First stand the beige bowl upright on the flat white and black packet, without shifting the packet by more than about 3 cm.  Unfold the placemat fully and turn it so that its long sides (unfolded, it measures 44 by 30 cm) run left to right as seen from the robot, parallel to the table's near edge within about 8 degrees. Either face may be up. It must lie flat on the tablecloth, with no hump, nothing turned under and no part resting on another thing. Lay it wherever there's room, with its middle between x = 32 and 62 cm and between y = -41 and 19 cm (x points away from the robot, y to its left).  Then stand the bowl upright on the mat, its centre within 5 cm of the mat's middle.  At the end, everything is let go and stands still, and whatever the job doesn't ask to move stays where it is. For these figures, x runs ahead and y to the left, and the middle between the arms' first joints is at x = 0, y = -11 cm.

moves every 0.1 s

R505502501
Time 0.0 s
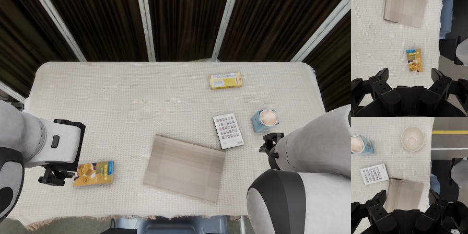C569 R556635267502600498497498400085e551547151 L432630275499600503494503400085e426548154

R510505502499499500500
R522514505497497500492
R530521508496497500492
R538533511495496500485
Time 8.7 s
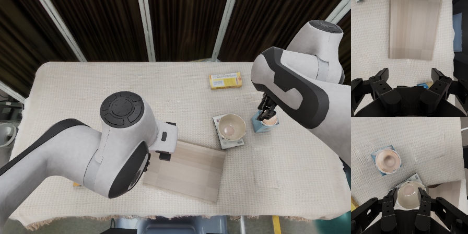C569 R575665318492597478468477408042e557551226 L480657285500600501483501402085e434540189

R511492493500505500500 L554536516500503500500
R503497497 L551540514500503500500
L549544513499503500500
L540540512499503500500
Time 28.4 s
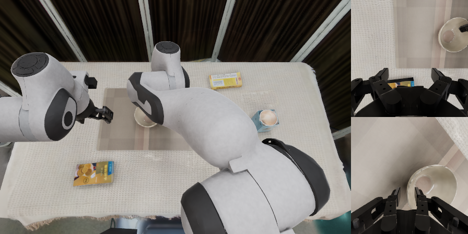C569 R478698338483597485425478438030e526580250 L428664311500600500600500499085e428542208

hold
hold
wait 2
R501495501
R502490501
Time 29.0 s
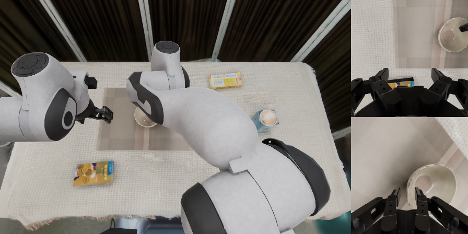C569 R478697339483597486425478438030e527579249 L428664311500600500600500499085e428542208

R505477503500500500510
R508468503500500500510
R516463504500500500522
R523465504499499500514
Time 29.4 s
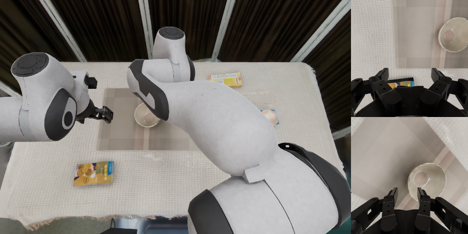C569 R482684341482597486425478438045e529573246 L428664311500600500600500499085e428542208

R530469504499499500528
R531470504500500499519
R528472502500500499524
R525475501499500499516
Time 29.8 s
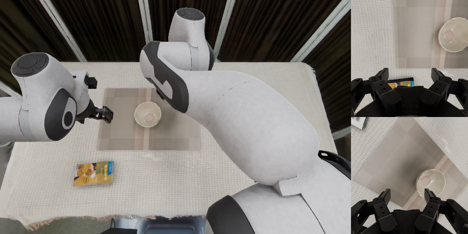C569 R494671342483597486425478438071e534568243 L428664311500600500600500499085e428542208

R518484501499500500516
R513491502500500500512
R504497500
hold
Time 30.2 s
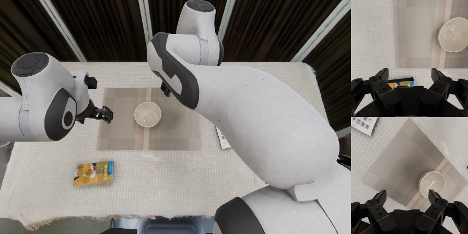C569 R498668343483597486425477438085e536566242 L428664311500600500600500499085e428542208

hold
hold
hold
hold
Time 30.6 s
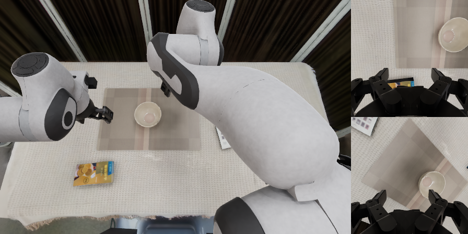C569 R498668343483597486425477438085e536566242 L428664311500600500600500499085e428542208

hold
hold
hold
hold
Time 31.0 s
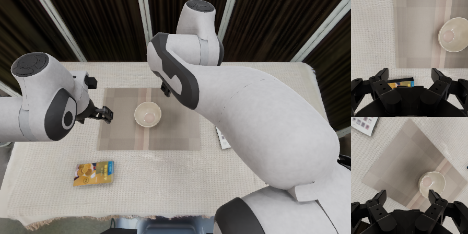C569 R498668343483597486425477438085e536566242 L428664311500600500600500499085e428542208

hold
hold
hold
hold
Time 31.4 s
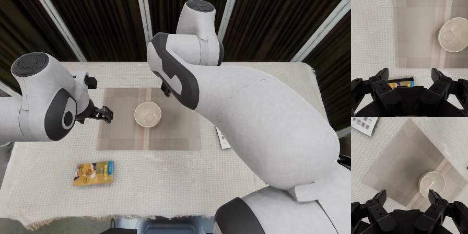C569 R498668343483597486425477438085e536566242 L428664311500600500600500499085e428542208

done
